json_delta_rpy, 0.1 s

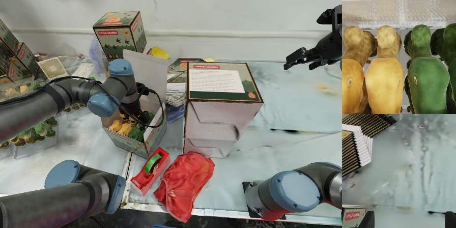R 376 -435 420, 46 2 -89, 4 -100 0, 87. L 281 195 160, 1 0 -100, -34 -94 0, 80. Camera -118 0 756, 61 4 -79, 6 -100 -1

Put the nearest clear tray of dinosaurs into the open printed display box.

{"left": {"position": {"x": 0.1, "y": 0.0, "z": -0.8}, "grip": 0.45}}
